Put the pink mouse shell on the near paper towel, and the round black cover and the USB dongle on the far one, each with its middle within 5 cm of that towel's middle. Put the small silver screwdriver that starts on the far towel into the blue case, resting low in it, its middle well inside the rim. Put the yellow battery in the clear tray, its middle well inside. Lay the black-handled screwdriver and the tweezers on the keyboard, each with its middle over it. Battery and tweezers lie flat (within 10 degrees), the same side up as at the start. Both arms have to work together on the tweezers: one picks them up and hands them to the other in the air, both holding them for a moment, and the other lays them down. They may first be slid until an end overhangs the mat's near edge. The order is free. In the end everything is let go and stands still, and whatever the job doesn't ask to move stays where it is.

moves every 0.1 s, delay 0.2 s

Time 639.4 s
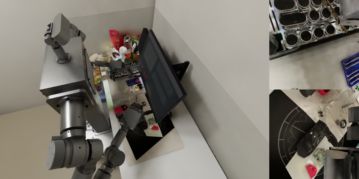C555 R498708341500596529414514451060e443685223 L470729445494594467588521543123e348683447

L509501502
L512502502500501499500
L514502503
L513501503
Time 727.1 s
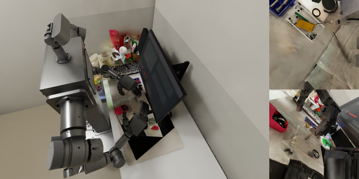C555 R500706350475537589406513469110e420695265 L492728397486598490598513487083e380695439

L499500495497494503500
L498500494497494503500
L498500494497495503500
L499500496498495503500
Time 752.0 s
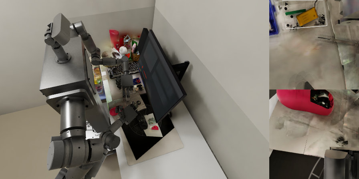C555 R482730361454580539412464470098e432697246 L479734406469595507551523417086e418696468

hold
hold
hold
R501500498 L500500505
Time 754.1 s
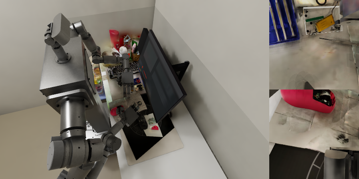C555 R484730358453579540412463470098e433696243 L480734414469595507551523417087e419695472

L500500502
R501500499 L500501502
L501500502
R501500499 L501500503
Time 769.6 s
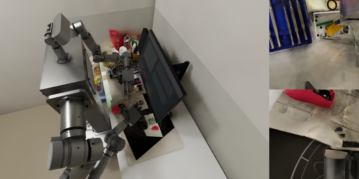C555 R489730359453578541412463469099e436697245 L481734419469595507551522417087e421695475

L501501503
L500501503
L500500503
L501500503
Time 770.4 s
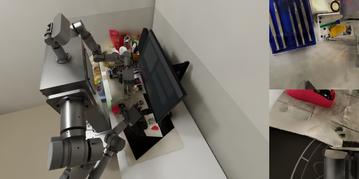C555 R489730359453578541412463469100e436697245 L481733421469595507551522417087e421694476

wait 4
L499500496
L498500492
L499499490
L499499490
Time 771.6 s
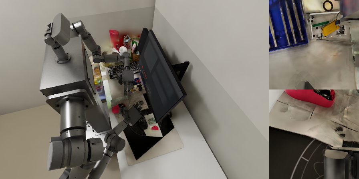C555 R489730359453578541412463469100e436697245 L481732417469595507552523417086e420695474

L502501494500500499506
L502501495
L501501495
L501501495500501499500
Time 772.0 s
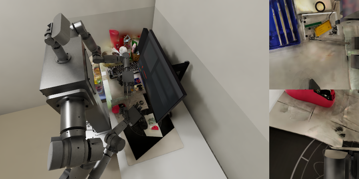C555 R489730359453579541412463469100e436697245 L481731415471595507552522417067e420695472

L501501496
L501501497500500500488
L501501497500500500488
L501500497
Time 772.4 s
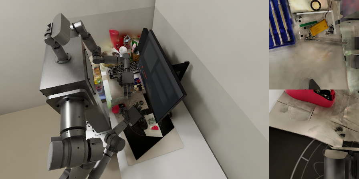C555 R489730359453579541412463469100e436697245 L481732413471595507551522417067e421695471

L501500497
L501500497
L501501498500500499500
L501501498
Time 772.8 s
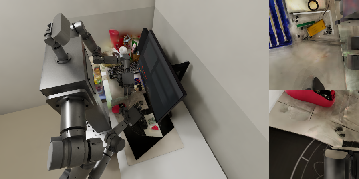C555 R489730359453579541412463469100e436697245 L482732411471595508551522417053e421695470

L500500498
L501500498
L501501498
L501501498
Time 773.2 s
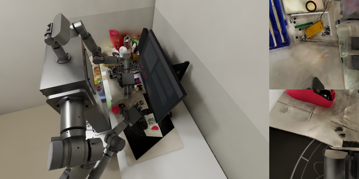C555 R489730359453579540412463469100e436697245 L482732410472596508551521417053e421695470

L501500497
L501500497
L501500498501500499500
L500500499
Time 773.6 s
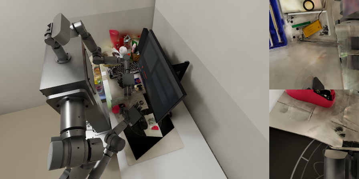C555 R489730359453579540412463469100e436697245 L482733409472596508551522417053e421695469

hold
hold
hold
hold
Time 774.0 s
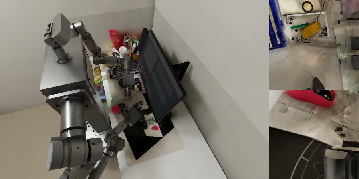C555 R489730359453579540412463469100e436697245 L483733409473596508551522417053e421695469

L500503500
L500506501
L500506502
L500504501
L500502502
L500501504
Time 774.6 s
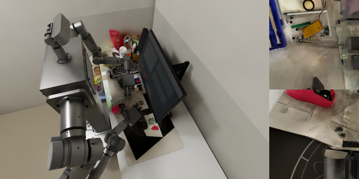C555 R489730359453579540412463469100e436697245 L483734409473596508551522417053e421695469

L500500504
L500500504
L500500504
L500500503
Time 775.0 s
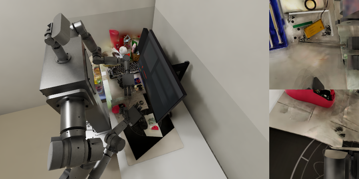C555 R489730359453579540412463469100e436697245 L483735410473596508551521417054e421695469

L501500503
L500500503
L500501503
L500501502
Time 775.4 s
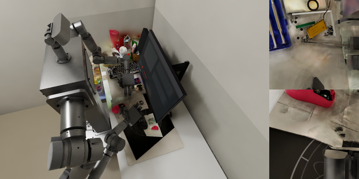C555 R489730359453579540412463469100e436697245 L482735411473596508551521417056e421695470

L500500502
L500500502
L500501502
L500501503
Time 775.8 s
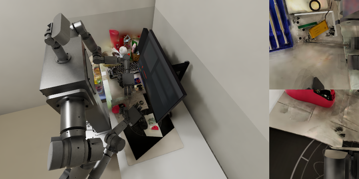C555 R489730359453579540412463469100e436697245 L482734412473596508551521417056e421695471

L500500503
L501500503
L501501503
L500501503
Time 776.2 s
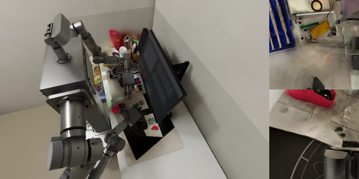C555 R489730359453579540412463469100e436697245 L482734413473596508551521417057e421695471

L500501502
hold
hold
hold
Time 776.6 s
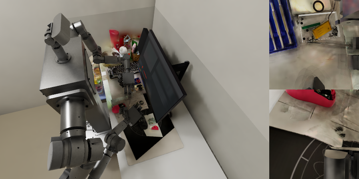C555 R489730359453579540412463469100e436697245 L482734413473596508551521417057e422695471

L500499501
L500498501
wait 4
L500498500
L500497500
L500498500
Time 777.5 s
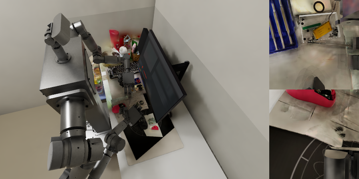C555 R489730359453579540412463469100e436697245 L483734414473596508551521417057e421695471

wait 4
L500501500
L500503500
L500502501
L500500503
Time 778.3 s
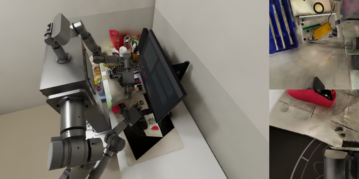C555 R489730359453579540412463469100e436697245 L483734414473596508551522417057e421695472

L500500504
L500500503
L500500502
L500500502
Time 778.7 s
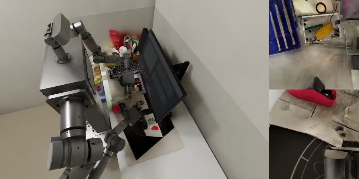C555 R489730359453579541412463469100e436697245 L483734415473596508551521417057e421695472

L500500503
L500501503
L500501502
L500500502
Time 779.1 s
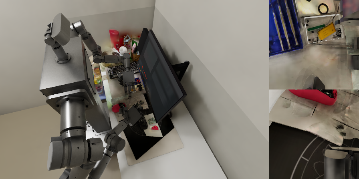C555 R489730359453579540412463469100e436697245 L483734416473596508551521417057e422694473

L500500502
L500500502
L500500502
L500500502
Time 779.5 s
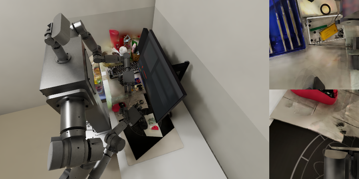C555 R489730359453579540412463469100e436697245 L483734417473596508551521417056e422694473

L500500503
L500500502
hold
hold
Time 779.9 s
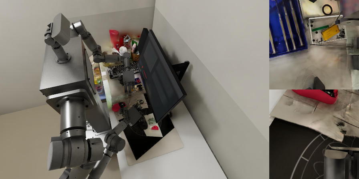C555 R489730359453579540412463469100e436697245 L483734418473596508551521417057e422694474

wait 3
R500495499 L500494499
R500490499 L500489498
R500488499 L500487498
R500487500 L500487497
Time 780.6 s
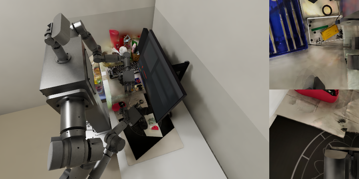C555 R489729358454579539412463470100e437697244 L483733418473596508551522417055e422694474

R502489496503501499500 L500492496499497497508
R505491492507501498500 L499497495499494494508
R506492490508501497500 L496499494500493494500
R504494492507501497500 L497498495500494496500
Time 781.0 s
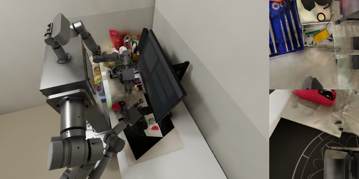C555 R490725357455579542411465470099e436696243 L483728417476597507555520419060e419695473

R504494491507501497500 L497499494499494496510
R505493490507501497500 L497499494499493494510
R505492490508501497500 L497498494500493494505
R504494492507501497500 L497498494500494495500
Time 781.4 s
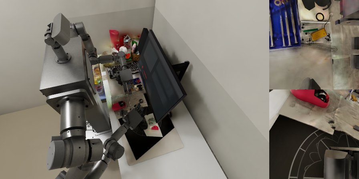C555 R492721352459575551409473468100e430693239 L482728414483598505563515424067e410698471

R505494492506501497506 L497499494499494495509
R506492491508502497506 L497499494499493495509
R506492490508502497500 L497498494500493495500
R504494492507501497500 L497498494500494495500
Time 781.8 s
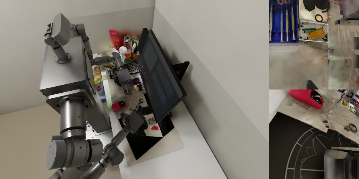C555 R494718349463571560408481467102e425691239 L481727412491600503572509431075e400700468

R504493492507501497508 L497499494499494495509
R505492491508501497508 L497498494499493495509
R506492490508501497500 L497498494499493495505
R505493492507501498500 L497498495499494495500
